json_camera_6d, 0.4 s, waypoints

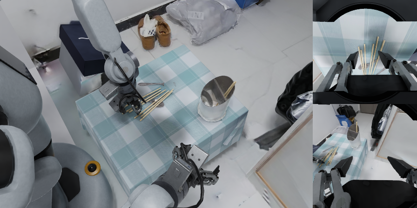R 141 152 822, 52 -22 83, 77 55 -34, 98. L -94 19 1132, 6 46 89, -65 -66 39, 61. Camera 1042, 0 -51 -86
{"right": {"position": [0.141, 0.152, 0.822], "rotation": [0.378, -0.808, -0.452, 0.767, 0.547, -0.337], "gripper": 0.098}, "left": {"position": [-0.094, 0.019, 1.132], "rotation": [-0.760, 0.598, -0.254, -0.646, -0.658, 0.387], "gripper": 0.061}}

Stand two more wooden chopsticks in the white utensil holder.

{"right": {"position": [0.141, 0.152, 0.822], "rotation": [0.378, -0.808, -0.452, 0.767, 0.547, -0.337], "gripper": 0.098}, "left": {"position": [-0.091, 0.040, 1.177], "rotation": [-0.765, 0.590, -0.257, -0.641, -0.659, 0.395], "gripper": 0.045}}
